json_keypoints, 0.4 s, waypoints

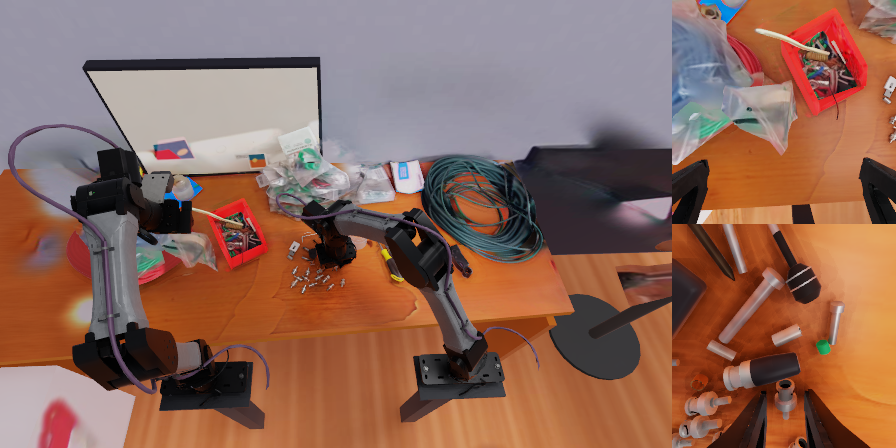R 299 -14 16, -2 -1 -100, 22 -97 1, 22. L 272 359 297, 44 0 -90, 0 -100 0, 90. Camera -199 16 977, 56 -3 -83, -4 -100 1
{"right": {"points": [301.1, -12.7, 136.1, 294.6, 6.1, 15.9, 303.9, -34.7, 16.3]}, "left": {"points": [219.5, 359.1, 405.2, 272.4, 304.1, 297.6, 272.0, 413.7, 297.3]}}

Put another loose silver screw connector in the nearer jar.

{"right": {"points": [300.5, -13.8, 134.8, 294.4, 4.4, 14.6, 303.2, -34.5, 14.9]}, "left": {"points": [219.5, 359.1, 405.3, 272.3, 304.1, 297.6, 272.0, 413.7, 297.3]}}
